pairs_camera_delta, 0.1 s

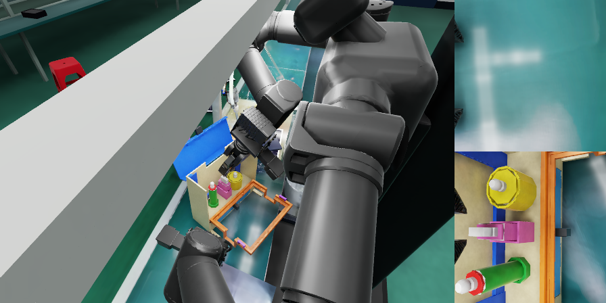R -6 62 820, -30 48 83, -66 52 -54, 25. L -85 373 743, -16 67 72, 41 -62 67, 63. Camera 788, 0 -73 -69

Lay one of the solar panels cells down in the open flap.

R: position x=+0 y=+0 z=+0 rotation rx=+0.0 ry=+0.0 rz=+0.0 grip=+1 | L: position x=+7 y=+2 z=+0 rotation rx=-0.1 ry=+0.7 rz=-0.4 grip=+1
